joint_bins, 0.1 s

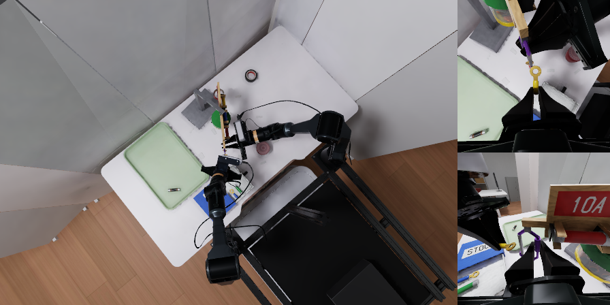R joints 33 110 -46 -36 -49 15, 332 37 160, 44 86 -26, 89 -46 0, 10. L joints -31 85 -47 -21 29 38, 270 93 150, 30 -41 -86, -80 -60 0, 9. Camera 179 144 1284, 10 -9 -99, -65 -76 0

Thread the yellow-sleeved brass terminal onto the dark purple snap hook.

128 128 128 128 128 128 0 128 128 129 128 130 128 0
